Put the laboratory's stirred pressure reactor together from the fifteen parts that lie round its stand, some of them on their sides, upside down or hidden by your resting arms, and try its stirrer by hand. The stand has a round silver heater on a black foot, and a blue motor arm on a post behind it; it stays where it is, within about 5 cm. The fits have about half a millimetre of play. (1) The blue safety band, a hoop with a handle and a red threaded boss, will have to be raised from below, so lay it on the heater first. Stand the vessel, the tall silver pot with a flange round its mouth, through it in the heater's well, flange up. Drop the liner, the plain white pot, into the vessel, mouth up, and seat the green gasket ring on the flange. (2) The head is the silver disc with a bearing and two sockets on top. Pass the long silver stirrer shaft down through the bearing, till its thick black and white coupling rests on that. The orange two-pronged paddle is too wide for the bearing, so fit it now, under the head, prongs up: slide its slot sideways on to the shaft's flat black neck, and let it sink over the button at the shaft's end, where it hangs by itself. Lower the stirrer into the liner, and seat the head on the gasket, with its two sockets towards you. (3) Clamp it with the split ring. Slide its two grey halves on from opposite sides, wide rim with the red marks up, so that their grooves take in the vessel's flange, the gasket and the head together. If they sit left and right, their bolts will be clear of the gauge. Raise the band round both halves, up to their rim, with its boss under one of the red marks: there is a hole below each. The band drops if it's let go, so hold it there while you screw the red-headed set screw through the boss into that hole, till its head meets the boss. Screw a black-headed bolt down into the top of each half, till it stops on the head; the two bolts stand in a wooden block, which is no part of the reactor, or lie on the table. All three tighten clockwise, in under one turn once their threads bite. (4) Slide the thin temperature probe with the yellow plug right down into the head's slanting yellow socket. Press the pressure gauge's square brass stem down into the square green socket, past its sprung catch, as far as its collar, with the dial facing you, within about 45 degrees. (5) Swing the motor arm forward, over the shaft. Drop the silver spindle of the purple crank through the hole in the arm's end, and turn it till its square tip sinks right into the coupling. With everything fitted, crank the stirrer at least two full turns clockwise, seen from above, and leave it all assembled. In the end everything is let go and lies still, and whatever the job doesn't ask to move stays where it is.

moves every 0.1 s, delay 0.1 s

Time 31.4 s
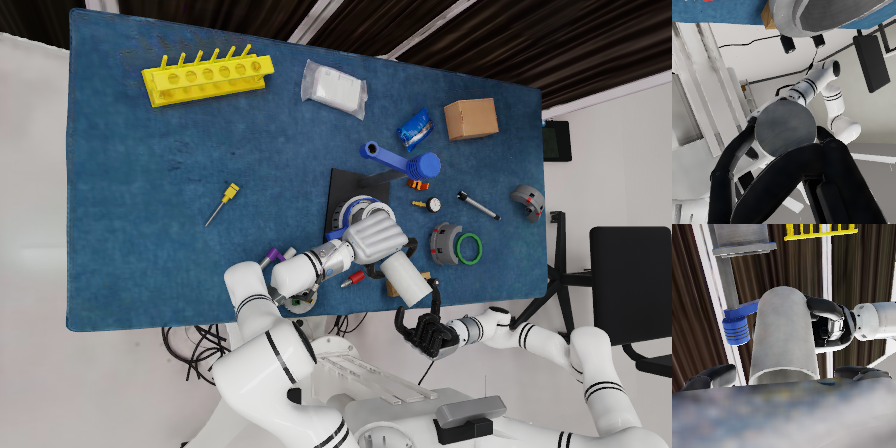C565 R631690229454489588412490453079e717666197 L620697245568531434573467560055e541631220

R499499500500500500460
R500500500500500500460
R500500500500500500460
R500500500500500500460
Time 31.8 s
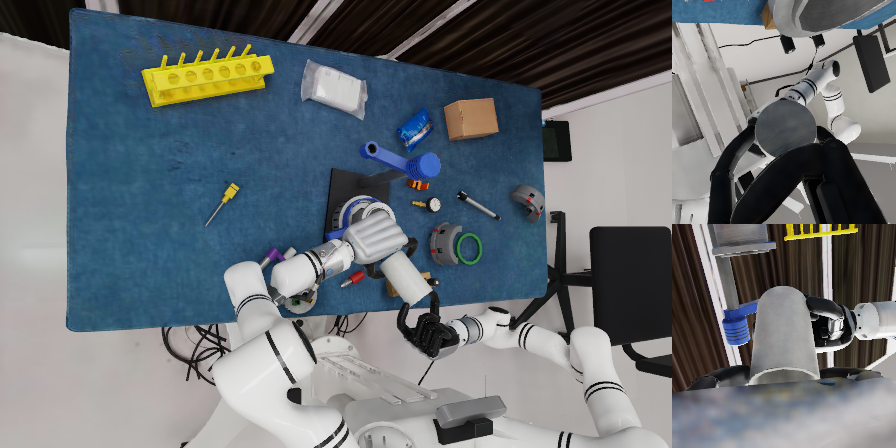C565 R631690229454490588412490453055e717666197 L620697245568531434573466560055e541631220

hold
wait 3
L500500500499500500517
L500500500499500500517
L500500500500500501515
